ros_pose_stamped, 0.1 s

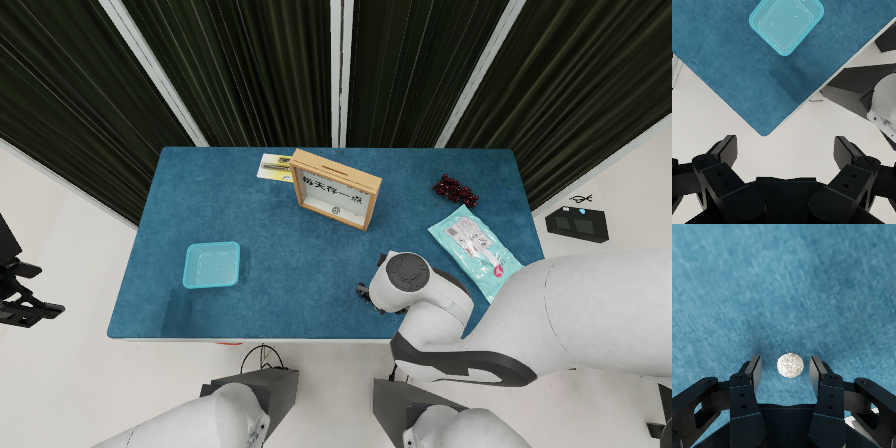R 294 -86 25, 0 1 -100, -31 -95 -1, 44. L 208 502 341, -1 -3 -100, -63 -78 3, 85. Camera 160 20 826, 40 3 -91, 9 -100 1
right_pose: {position: {x: 0.2944, y: -0.0862, z: 0.0249}, orientation: {x: -0.988, y: 0.156, z: 0.002, w: 0.005}}
right_gripper: {position: 0.0440}
left_pose: {position: {x: 0.2078, y: 0.5016, z: 0.3407}, orientation: {x: 0.942, y: -0.334, z: 0.002, w: 0.015}}
left_gripper: {position: 0.0850}

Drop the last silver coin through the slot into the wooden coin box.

right_pose: {position: {x: 0.2952, y: -0.0875, z: 0.0248}, orientation: {x: -0.988, y: 0.156, z: 0.001, w: 0.004}}
right_gripper: {position: 0.0439}
left_pose: {position: {x: 0.2077, y: 0.5018, z: 0.3406}, orientation: {x: 0.943, y: -0.334, z: 0.002, w: 0.015}}
